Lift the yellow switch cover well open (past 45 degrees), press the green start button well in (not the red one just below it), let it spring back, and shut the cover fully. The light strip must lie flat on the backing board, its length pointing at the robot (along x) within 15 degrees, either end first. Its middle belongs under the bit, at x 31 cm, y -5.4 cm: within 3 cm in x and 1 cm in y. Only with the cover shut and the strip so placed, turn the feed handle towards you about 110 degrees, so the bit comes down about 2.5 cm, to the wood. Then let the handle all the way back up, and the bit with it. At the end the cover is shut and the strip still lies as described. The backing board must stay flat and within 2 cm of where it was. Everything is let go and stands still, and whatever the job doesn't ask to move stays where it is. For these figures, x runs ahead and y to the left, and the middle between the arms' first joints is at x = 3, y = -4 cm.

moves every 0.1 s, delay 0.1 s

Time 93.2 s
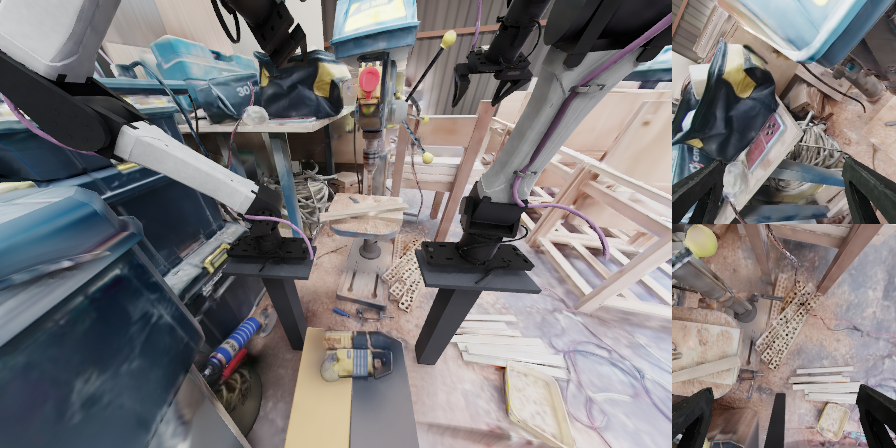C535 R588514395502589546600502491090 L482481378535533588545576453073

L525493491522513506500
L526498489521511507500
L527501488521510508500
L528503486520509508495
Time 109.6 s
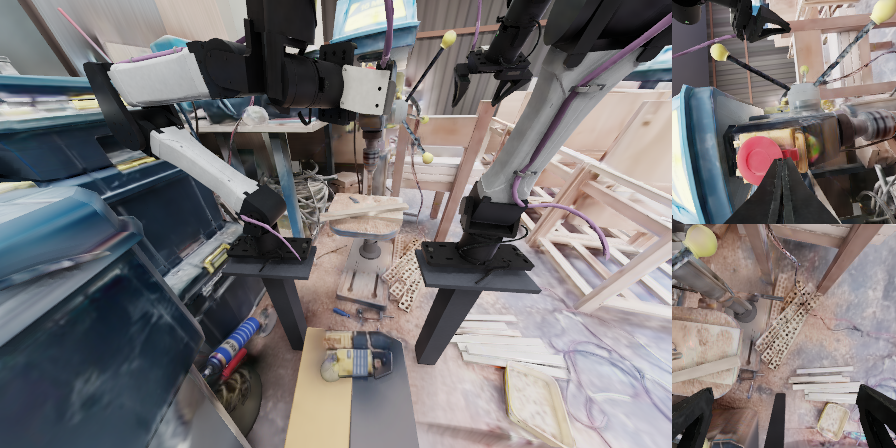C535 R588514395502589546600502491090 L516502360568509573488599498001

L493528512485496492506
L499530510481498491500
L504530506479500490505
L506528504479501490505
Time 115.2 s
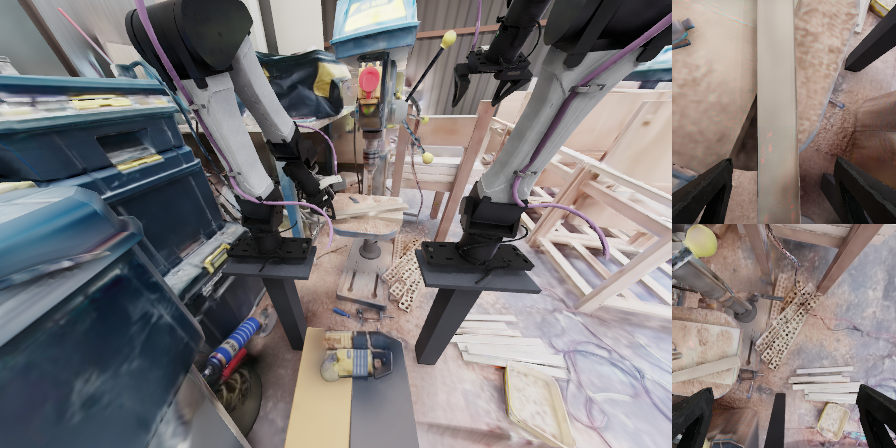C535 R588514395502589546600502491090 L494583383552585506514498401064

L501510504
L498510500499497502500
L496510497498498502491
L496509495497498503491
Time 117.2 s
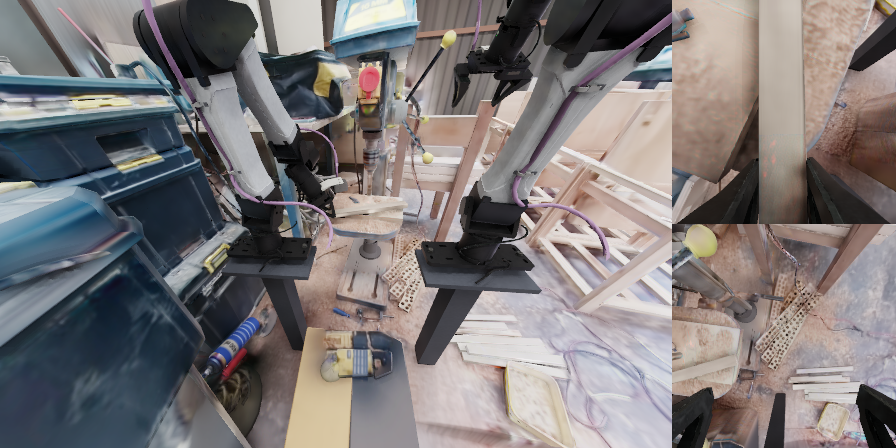C535 R588514395502589546600502491090 L494585383550586506516497401027

L503492506
L504491507503500498490
L504492506503500498490
L503494504
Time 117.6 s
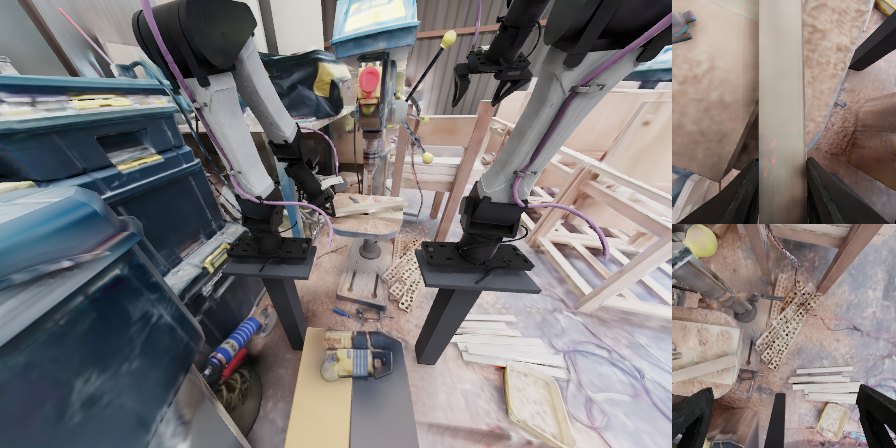C535 R588514395502589546600502491090 L494584384550586507517498401027

L502497501
hold
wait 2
L503500493500492499490
L504500486500484499490
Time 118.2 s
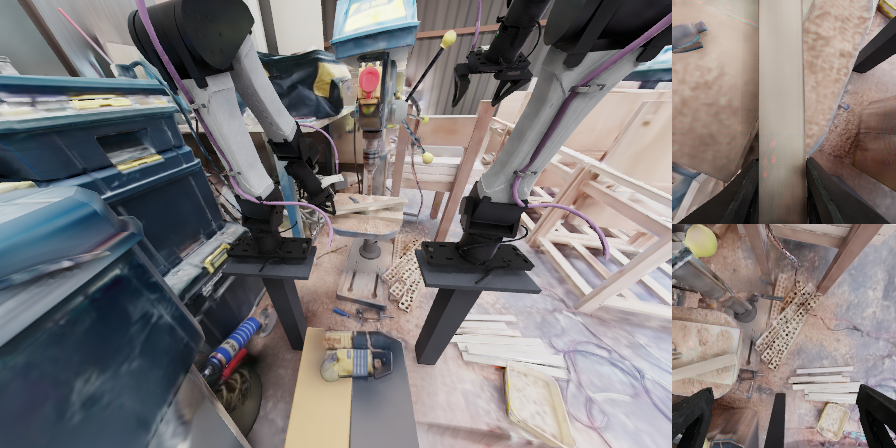C535 R588514395502589546600502491090 L495583385551586508517499401027

L505502481500477500490
L503505482499472501490
L504506488499468502490
L505505493499465502490
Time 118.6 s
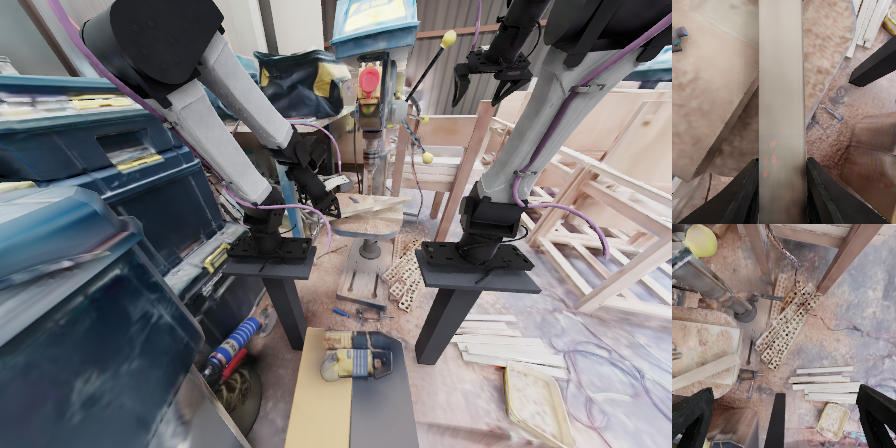C535 R588514395502589546600502491090 L498582376551585515531499405027

L506505497500463501490
L506504500501461501490
L506504503502460501490
L508502506503459500490
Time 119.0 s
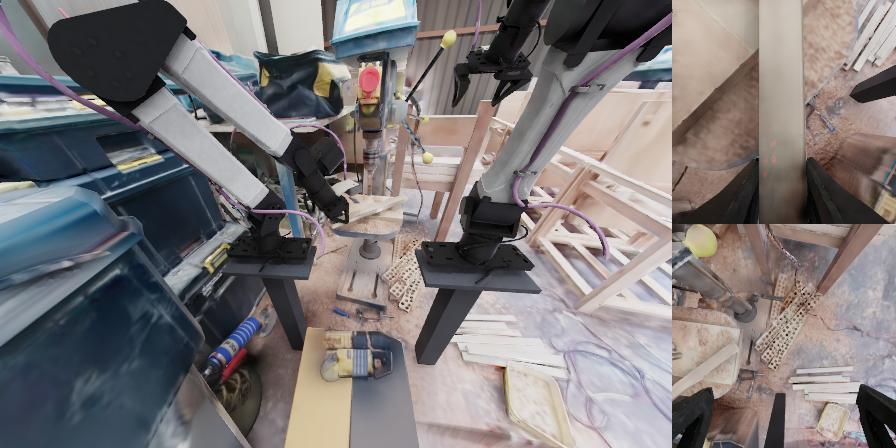C535 R588514395502589546600502491090 L503583370544587524552497415027

L510501511504459500490
L515497515506459499490
R494489491504499503493 L514496517506461499490
R489479482509498506493 L512497516507464499490
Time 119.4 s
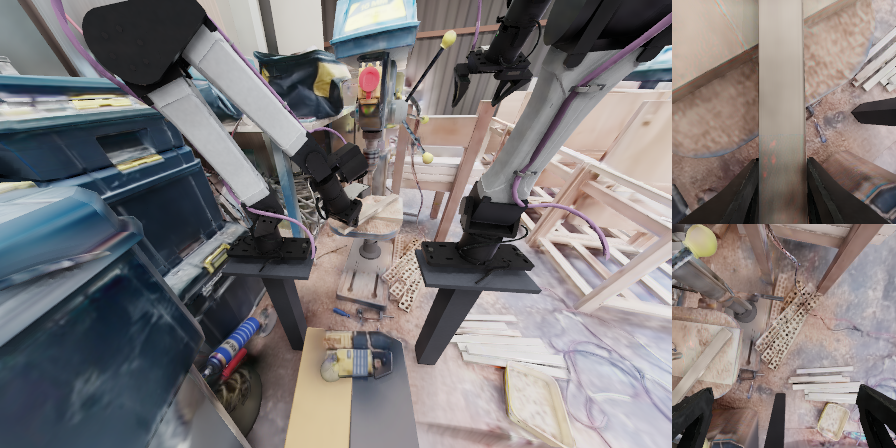C535 R588514395502589546600502491087 L510584367531588535577498437027

R484472477511497507500 L508497516507469499490
R477467473513496508492 L508497516507471500490
R471467474513494509492 L508498516507472501490
R471469478513494510500 L508498515507474502490
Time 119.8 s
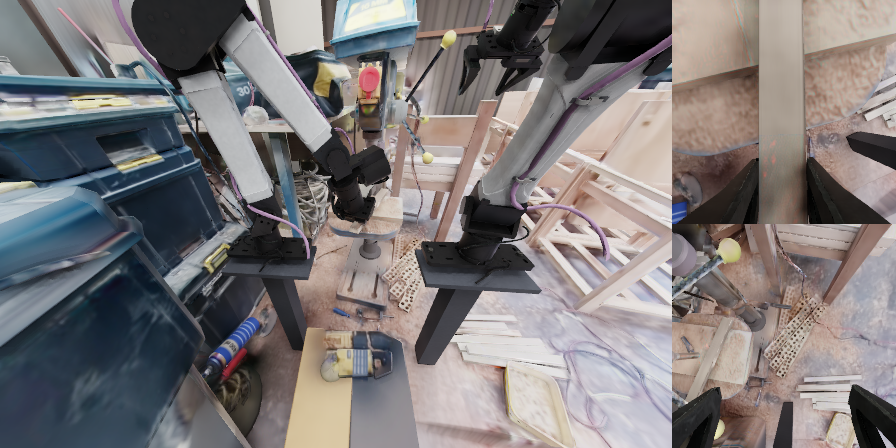C535 R583505388497583556599509493076 L516583368522588542591497458027

R469466480514494510492 L505500514507477502490
R466465482514494510493 L501502514507479503490
R467466484513494510500 L498503514507482504490
R467464488513494511492 L497504513507485504490
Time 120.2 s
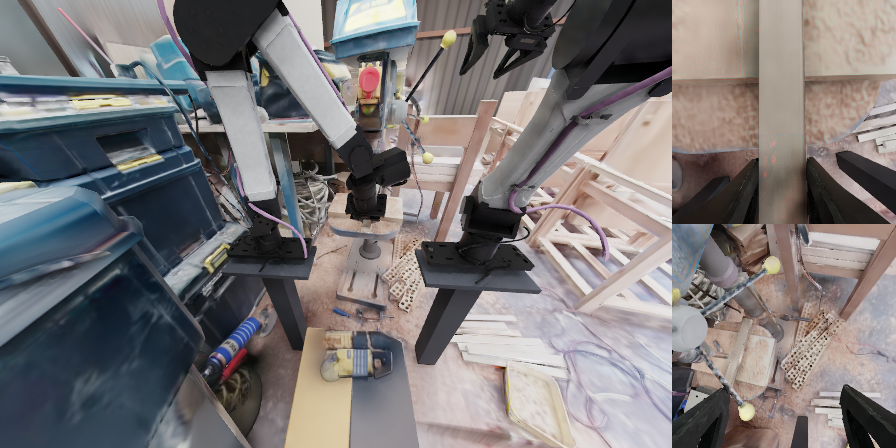C535 R577497382490575566599515498069 L521583369516588545596496473027

R468466492512494511492 L496503513507488504490
R470468496511495511495 L494503512507491505490
R476475497509496509500 L493502512507493505490
R482476501509497508495 L492503511507495505490
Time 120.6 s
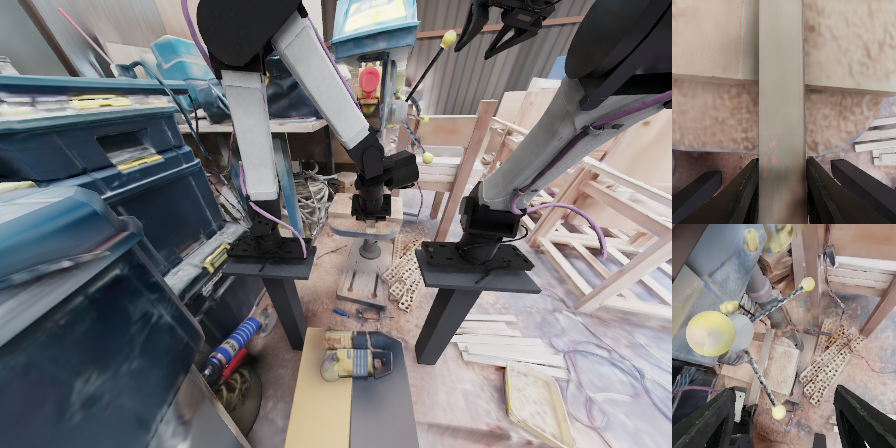C535 R568488380480566573597523506061 L523584370511588546599496484027

R487477505509498507500 L491503510507496505490
R488477507509498506500 L490504510507497505490
R489478507508498505500 L491504510507498505490
R490479506508498504500 L491504510507498505490
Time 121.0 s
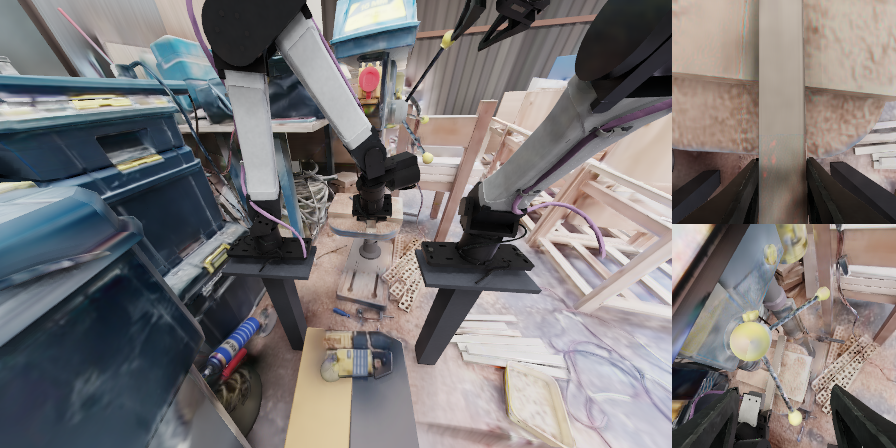C535 R565485380476562575596527508057 L523585371510588546599496485027

R493481505507498504500 L491504510507498505490
R494483506507498503500 L491505509507498505490
R494483507507498503500 L491506509506498504490
R493483507507498503500 L491506509506498504490
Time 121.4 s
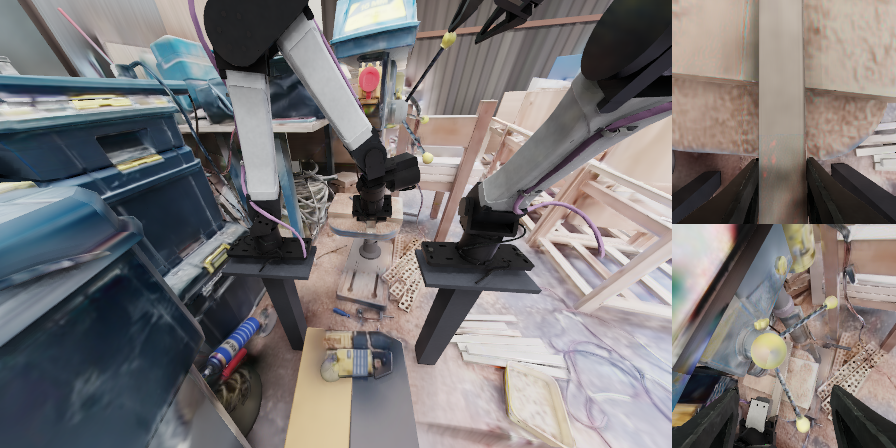C535 R564482381474558577595529510057 L523585371510588547599497485027

R494484505506498503500 L491506508506498504490
R495486503505498502500 L490505508506498505490
R496487502505499502500 L490505508506498505490
R496489502504499502500 L489505508506499505490
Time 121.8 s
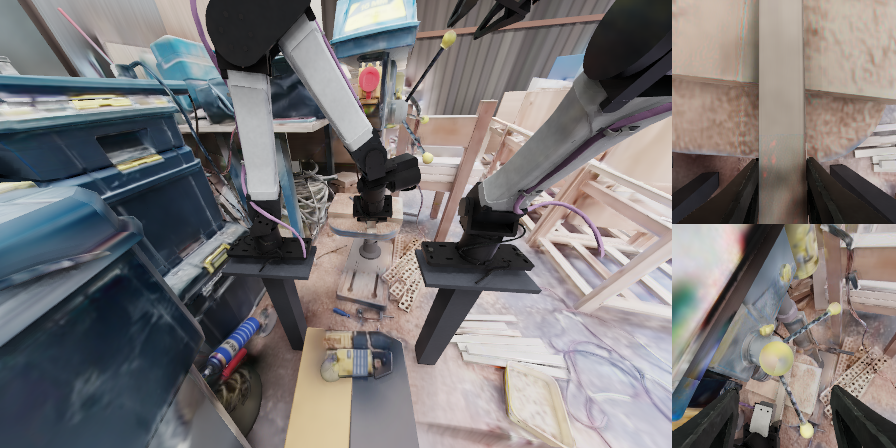C535 R563480382473556578595530511057 L524585371510588547599496486027

R496490502504499501500 L489505508506499505490
R496490502504498501500 L490504507505499505490
R497491502504499501500 L491503506504499504490
R499494502 L494501504503499502490
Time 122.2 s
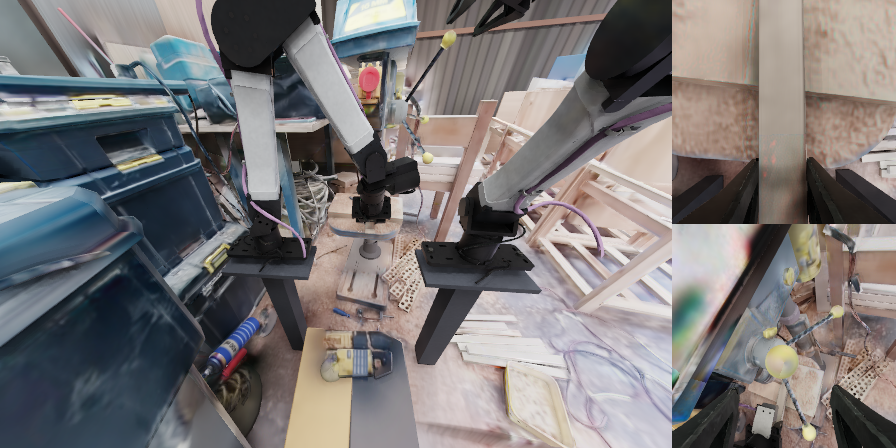C535 R562479382472555579594531512057 L522586372507587550599499486027

R499497501 L496500502
L498500501
hold
hold
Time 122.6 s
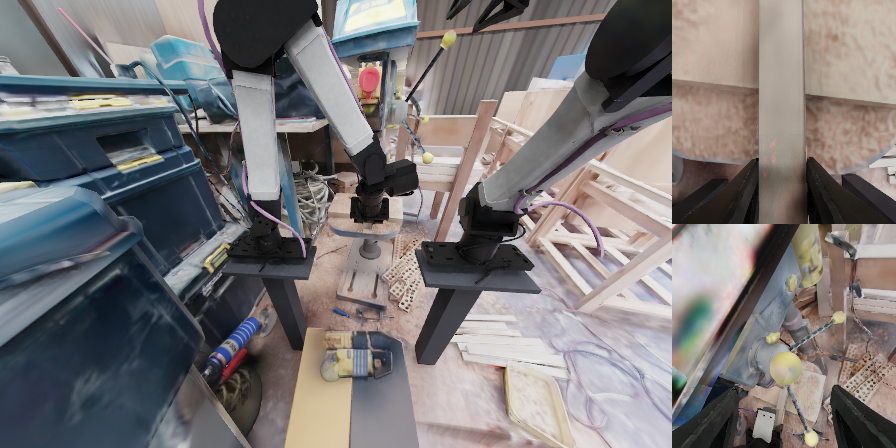C535 R562478382472553580594531512057 L521587373506585552599501487027

hold
hold
R497506506499500500495 L501500500499500500514
R494511513499500500495
R494516519 L501501499500500500521
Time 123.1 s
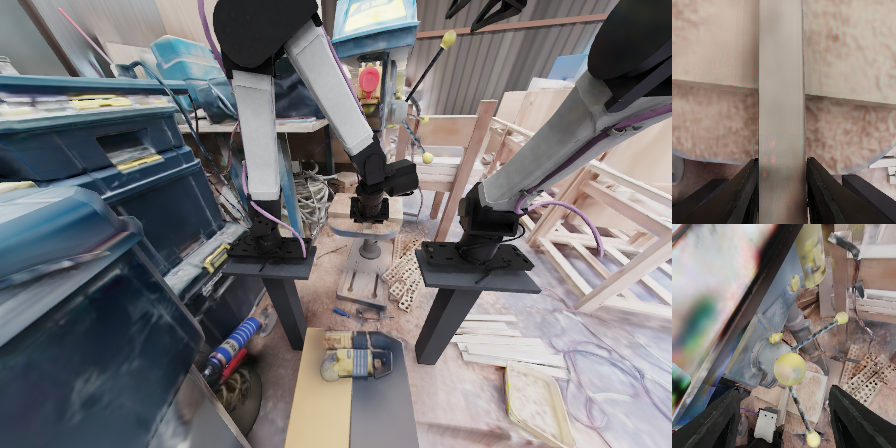C535 R560478383469552579593532516052 L521587373506585552599502487039

R498518522499503499500 L502501499499501500511
R502513520500504498494 L501499499499501500506
R504509517501505498494 L500497500
R505505512501505498491 L501484498
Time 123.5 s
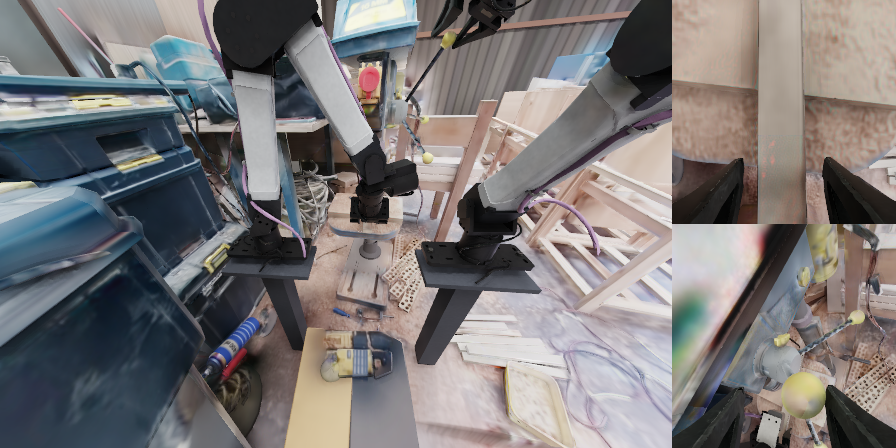C535 R557483388467554578593533516048 L521587373506585552599501487049

R505505509501504499493 L501472498
R506504506500503499500 L503470499
R504504504500502499489 L501469499503503498500
R504504503499502499490 L496474497505504500500
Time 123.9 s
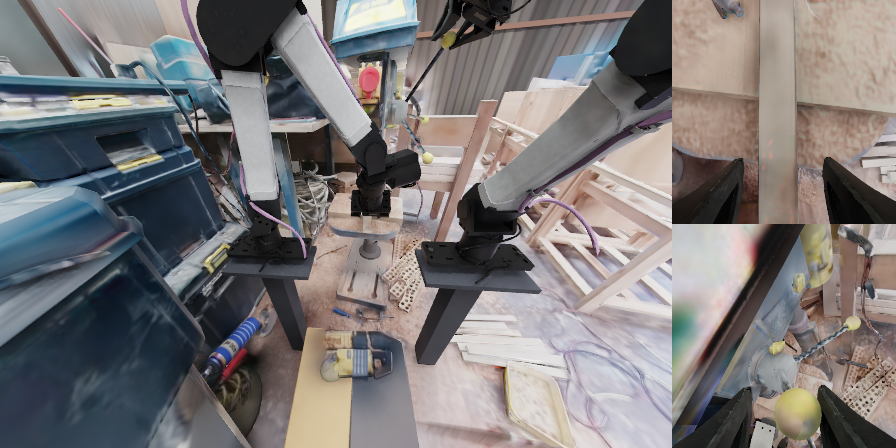C535 R558483390470553579594532514038 L522581373508585552599499487049

R502503502499501499494 L491477497507505501500
R500503501 L491480497507505501500
R500503501500500500488 L488485499507506502500
R500502501500500500489 L488488500506506502500
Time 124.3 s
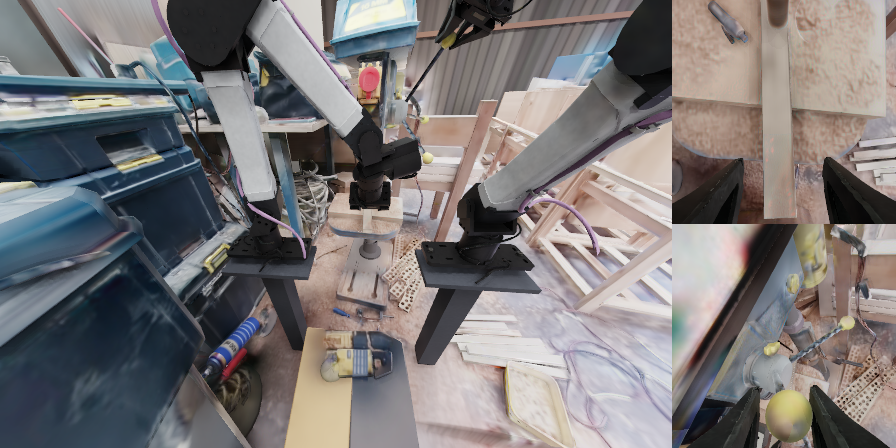C535 R559484391473554580594531512028 L521574373511581557599498484049

R498501501500499501494 L489490500506506502500
R498501500500499501494 L491490500506506501500
R498501500500499501494 L492490500506506501500
R498501500500499501504 L493490501506506500500
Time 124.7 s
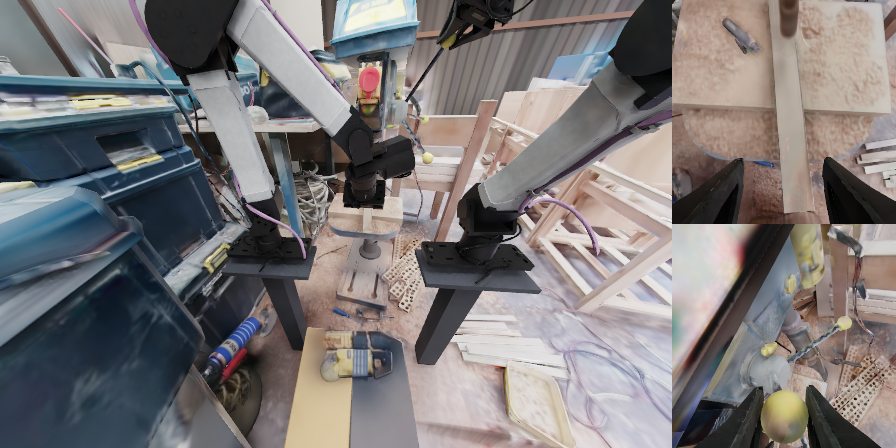C535 R559484391473554580595530511026 L518572372513578561598500479049

R498501500 L496492501505504499500
R498501500 L499494501503503499500
R498501500 L501496500502502500500
R498501500 L501496500
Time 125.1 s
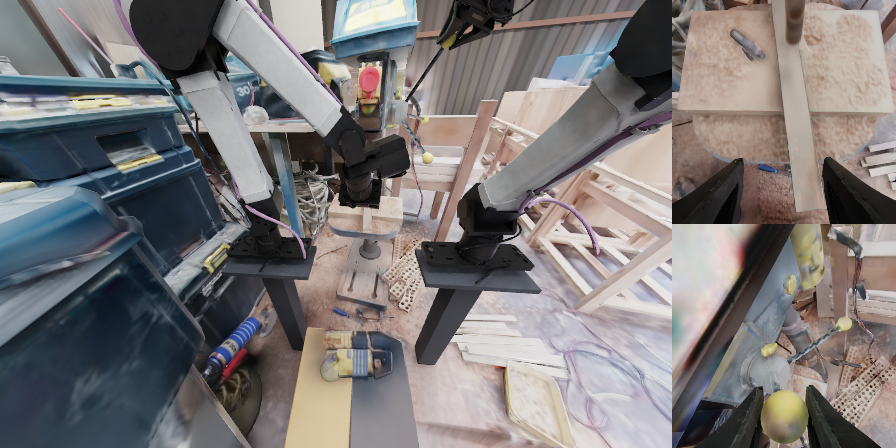C535 R559484391473554580595530511026 L516570373514576563597501477049

R498501500 L501497500
R498501500 L501497500
R498501500 L501497499
R498501500 L501497499
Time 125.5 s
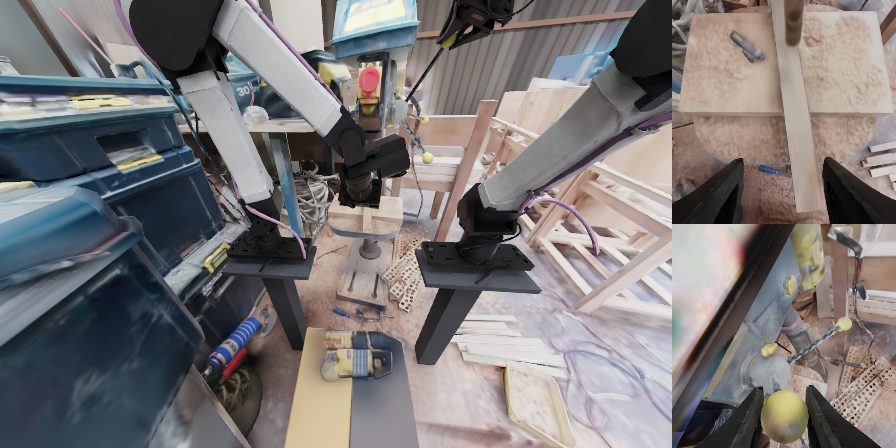C535 R559484391473553580595530511026 L516570373514576564597502476049

R498501500
R498501500
R498501500
R498500499
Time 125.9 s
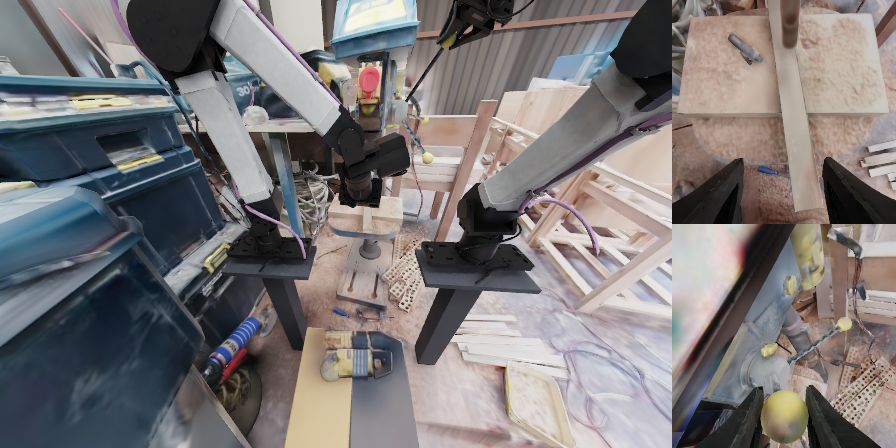C535 R559484391473553580595530511026 L516569372515575564597501475049

R498500499
R495504488496499501500
R491509476492500501500
R488518465488501501500
R485526455484501502500
R485530452482500504500
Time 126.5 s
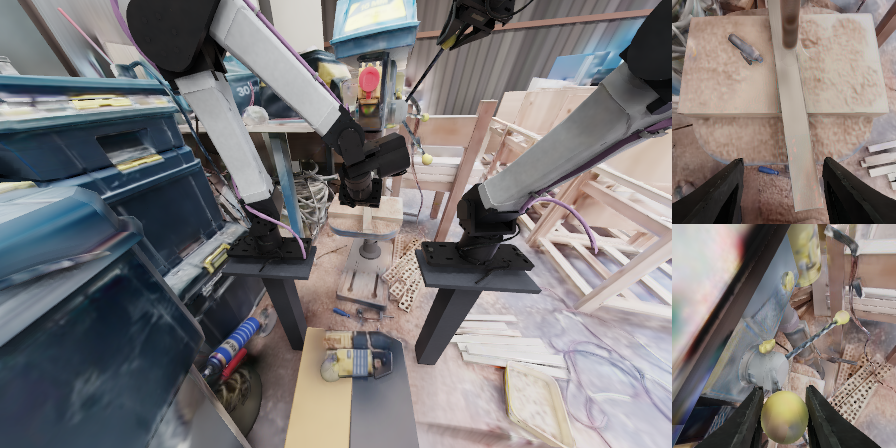C535 R559485388476555580595528509026 L516569372515575564597501475049

R484537452481500505500
R485542455480500505500
R486545457480501504500
R488546461481501504500
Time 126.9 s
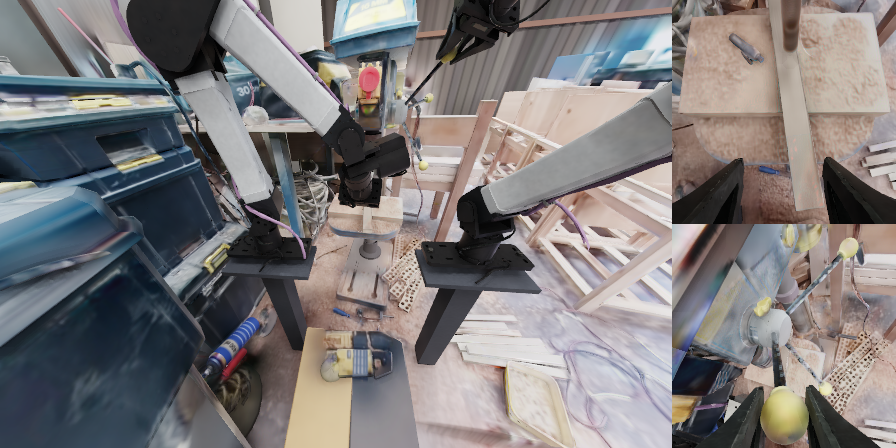C535 R555493376477563574596529506026 L516569372515575564597502475049

R491547468482502503500
R492546473484502503500
R494547480485502502500
R496548485487502501500
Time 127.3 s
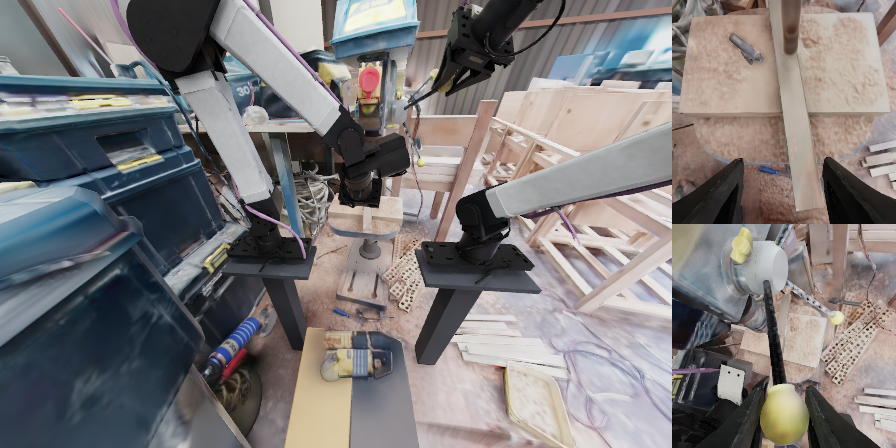C535 R553506368476572565596529503025 L516569372515575564597502475049

R496545489488502501500
R498545495490502501500
R500544501491501500500
R500542504492500500500
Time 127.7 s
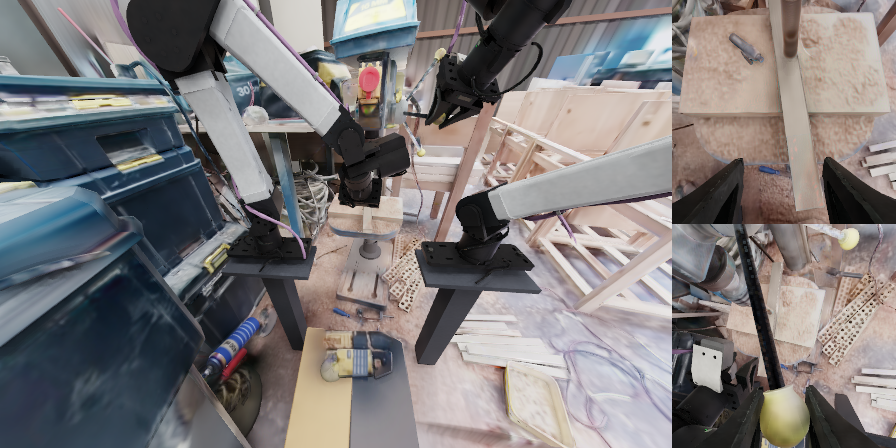C535 R552521365477579557596527501025 L516569372515575564597502475049

R501540509493499500500
R503535513496497499500
R503531514497496498500
R502519510498496498500
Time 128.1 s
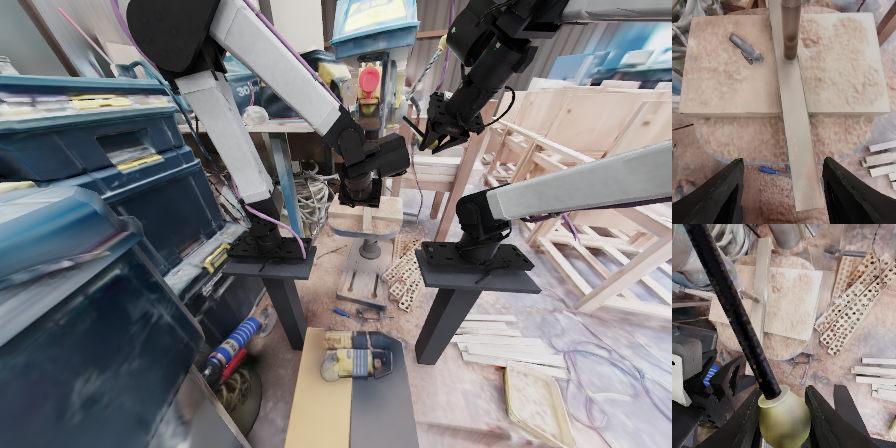C535 R552534368477583550596527499025 L516569372515575564597502475049

R503516511498498498500
R503515512498498498500
R503516513
R503514512
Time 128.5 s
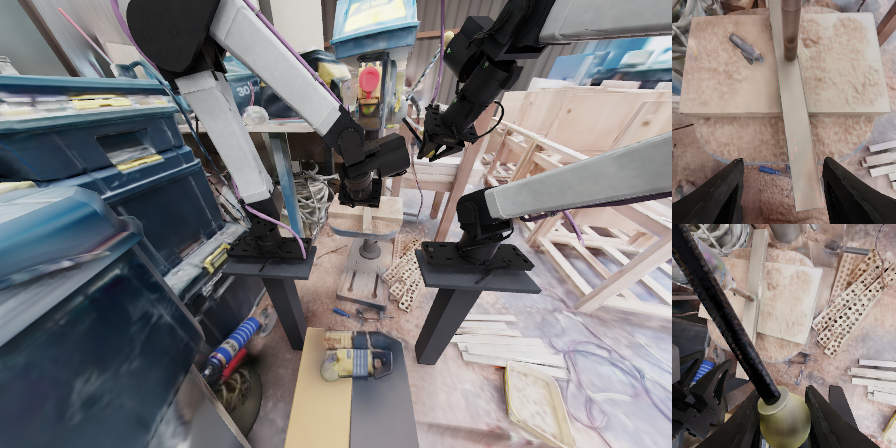C535 R553540371477585548597525502025 L516569372515575564597502475049

R503511511500500499500
R502507508
R502507508499501499500
R502507509
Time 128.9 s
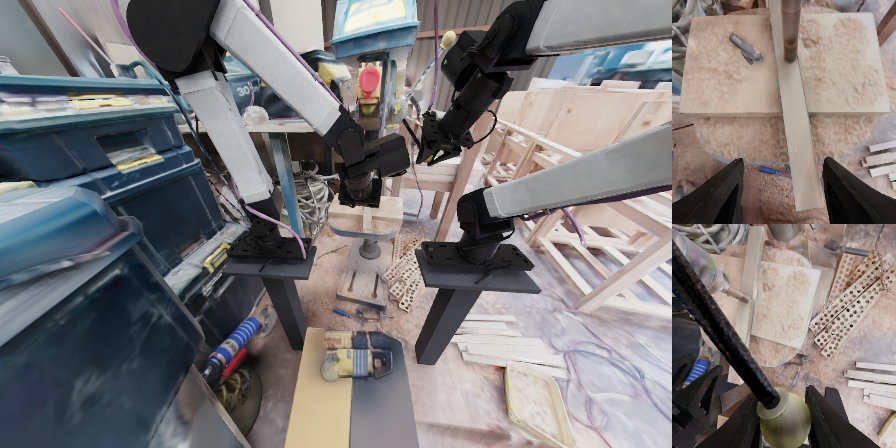C535 R554543373478585547597523504025 L516569372515575564597502475049

R503508510499501500500
R503508511
R502506509
R501504507
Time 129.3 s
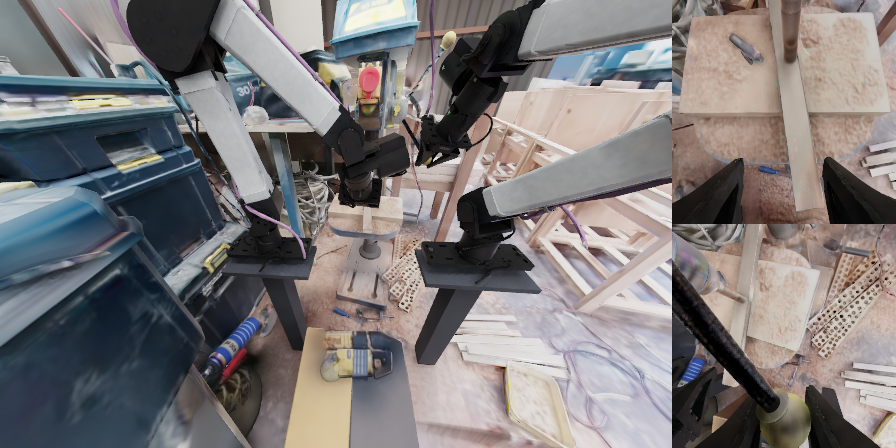C535 R554545375478586546597522506025 L516569372515575564597502475049

R501502505
R501502505
R501502505
R501502505
R501501505
R501501504
R501501504
R501501504
R501501504
R501501504
R501501504
R501501504
R499494497500504502500
R497487490501505502500
R494471481502506504500
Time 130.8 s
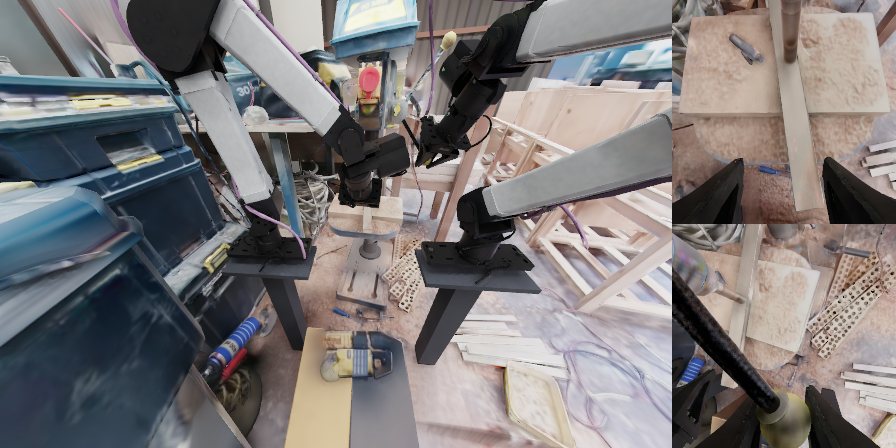C535 R554545375478586546597522505025 L516569372515575564597502475049

R492459473502507505500
R492444472504507506500
R493436475506506507500
R497430485509506506500
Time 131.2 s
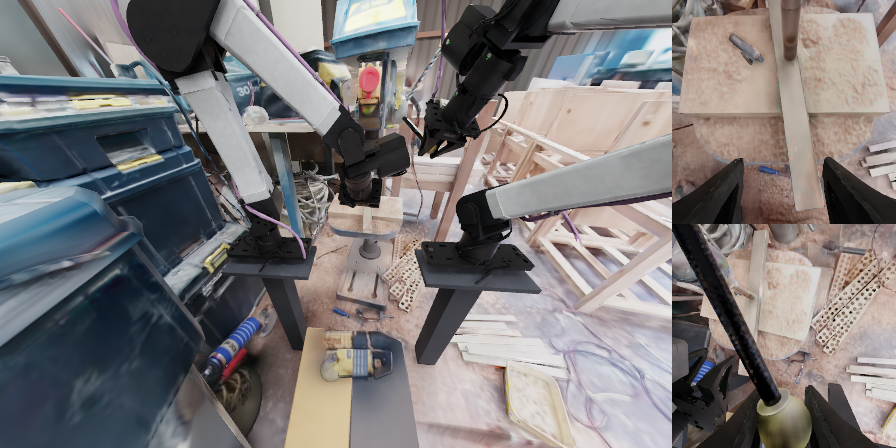C535 R552534368478584550597525500025 L516569372515575564597502475049

R500429494510505505500
R503431504511503504500
R506433511512501503500
R509435520514499502500
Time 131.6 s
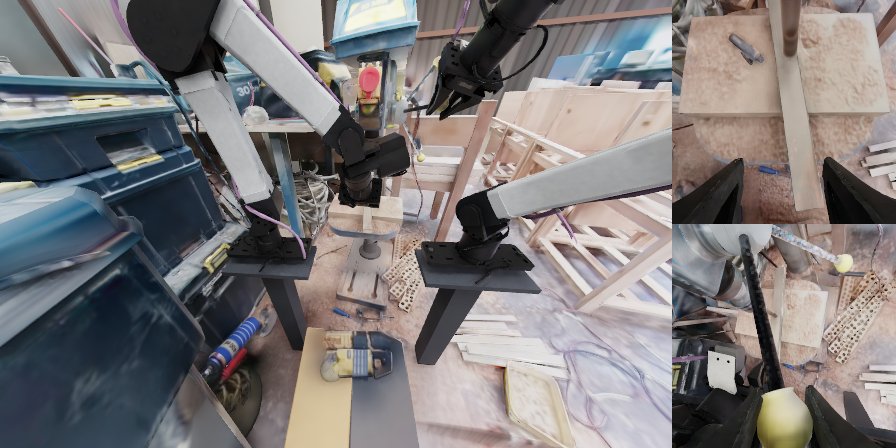C535 R551513366476578558595532496025 L516569372515575564597502475049

R511435527518497500500
R512440533520494498500
R514444537522493496500
R515451539523494494500
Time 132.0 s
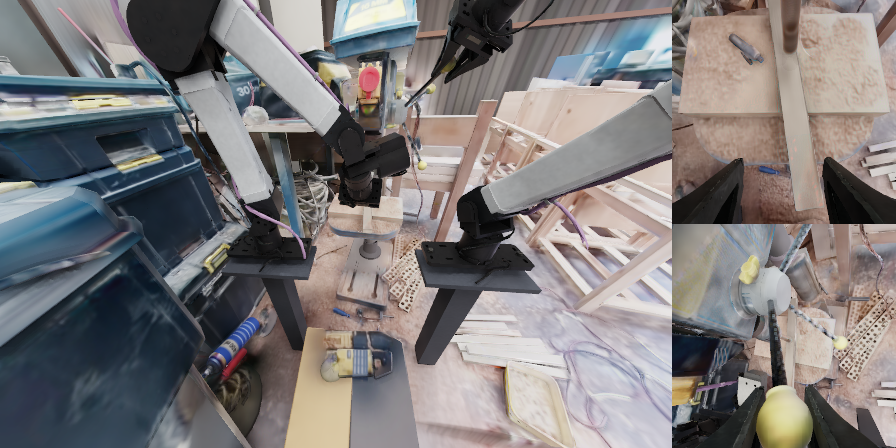C535 R553497375472571565592539497025 L516569372515575564597502475049

R515455540525494492500
R515463535523495490500
R514468531521496490500
R512473523518498490520
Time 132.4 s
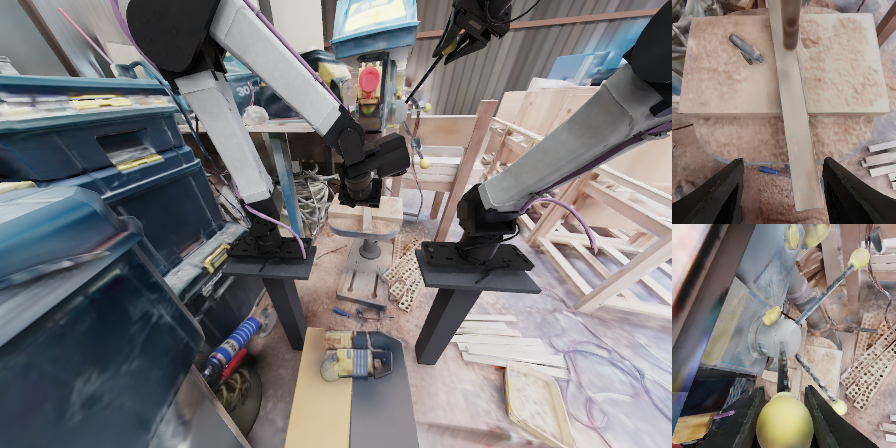C535 R556490385468562572591541506024 L516569372515575564597502475049

R510477516515499490520
R512478502511501491519
R518477489508504492507
R524470473506505492500
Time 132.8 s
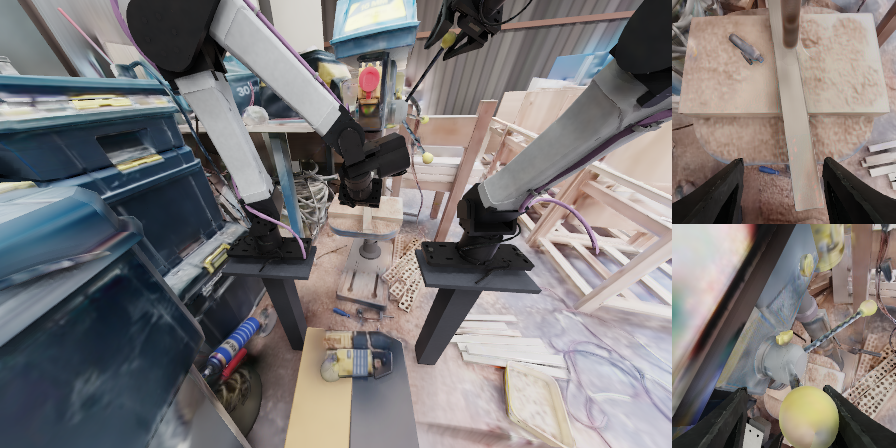C535 R555486390464556575591538515048 L516569372515575564597502475049

R528465460505505493500
R522475465503504493500
R512493475499502493500
R504507486496501494500
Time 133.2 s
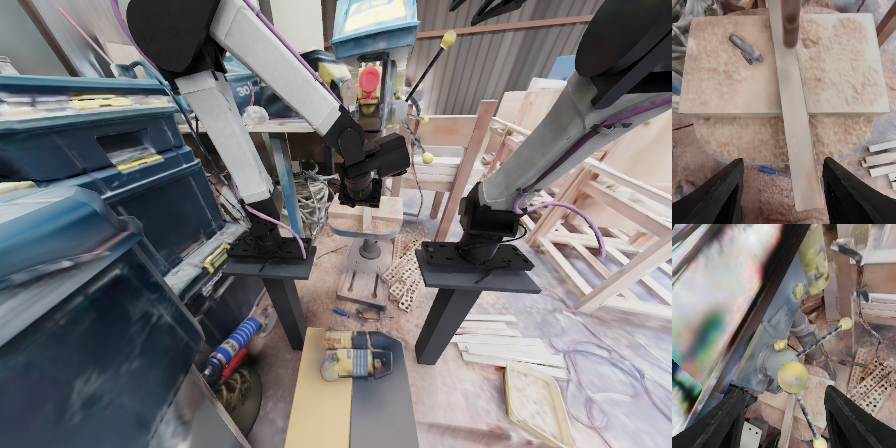C535 R561475382468549581592536515049 L516569372515575564597502475049

R506506490497503494500
R509503493498505493500
R511503494499505493500
R512501496499506493500
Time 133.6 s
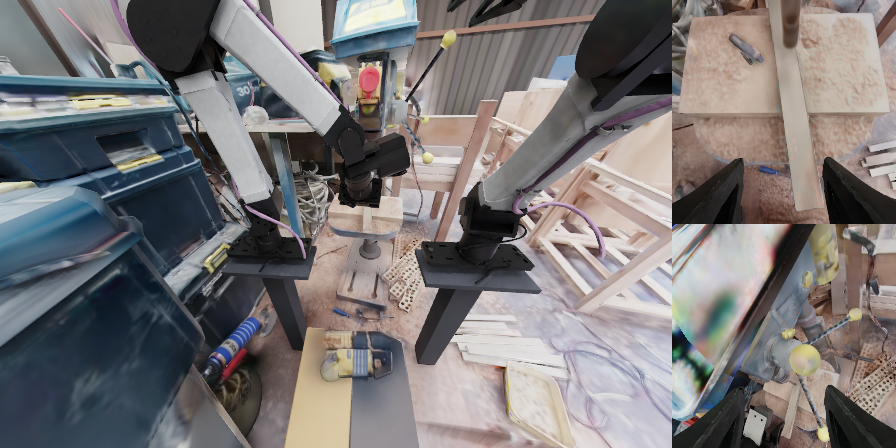C535 R560476380465551578592536517049 L516569372515575564597502475049

R511500498500506494500
R510500500500505496500
R507501500500504497500
R504501501
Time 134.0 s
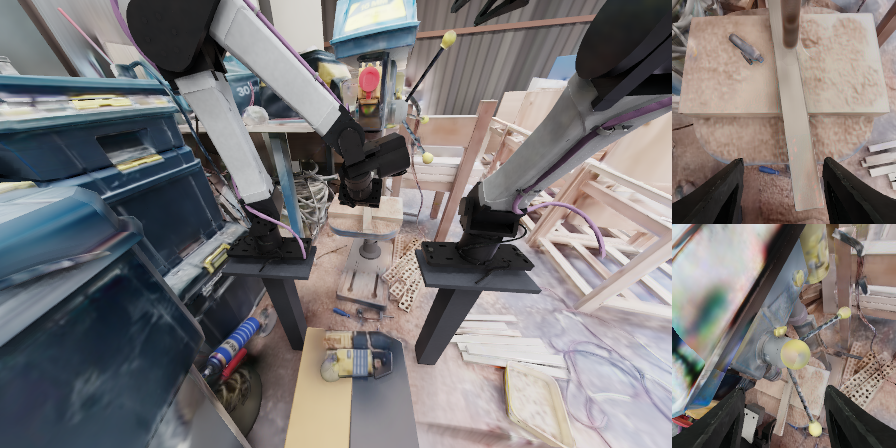C535 R561476379470553579594532514049 L516569372515575564597502475049

R502500501
hold
hold
hold
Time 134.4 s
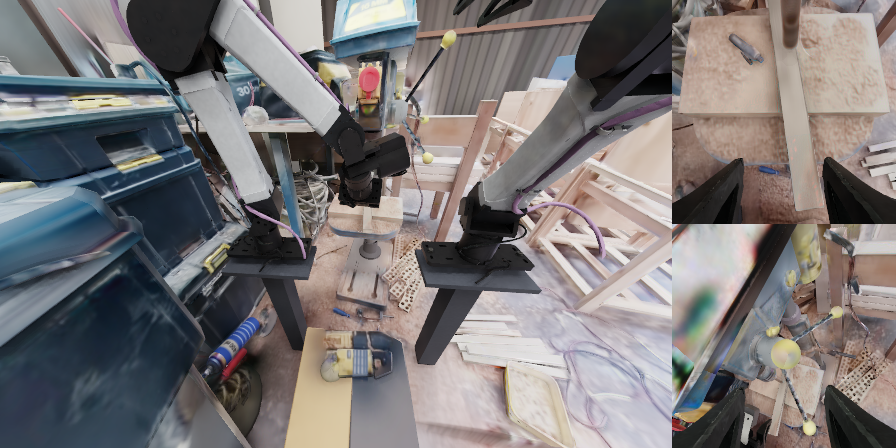C535 R563477379472554579595530512049 L516569372515575564597502475049

hold
hold
hold
hold
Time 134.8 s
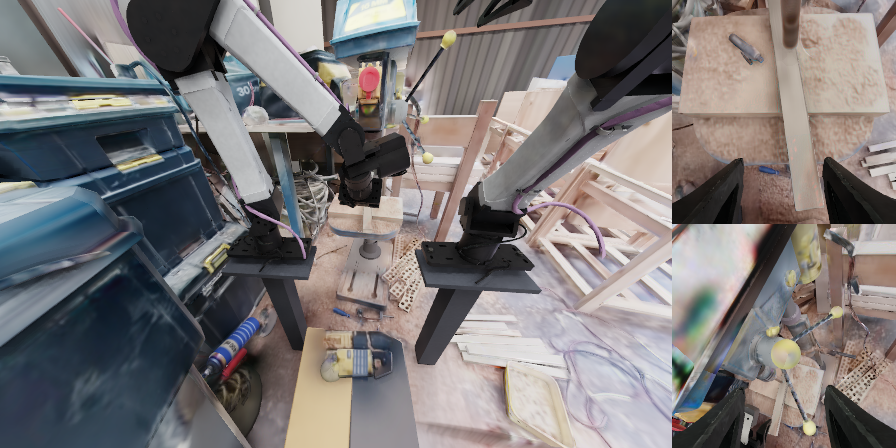C535 R563477379472554579595530512049 L516569372515575564597502475049

hold
hold
hold
hold
